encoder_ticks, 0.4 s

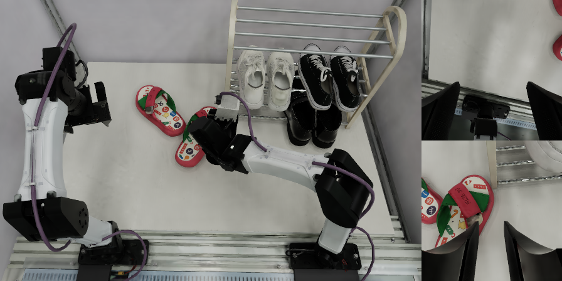R joints 56 103 74 -14 56 40, 349 -3 183, 92 -9 -38, -12 -99 -4, 30. L joints 7 83 97 -80 -5 -7, 278 357 281, 41 12 -90, 27 -96 -1, 86. Camera -170 26 975, 50 1 -86, 2 -100 0
2690,3216,2891,1890,2680,2498,30,2128,2994,3156,1139,1995,1972,86

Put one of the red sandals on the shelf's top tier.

2734,3358,3012,1867,2777,2571,31,2128,2994,3156,1139,1995,1972,87
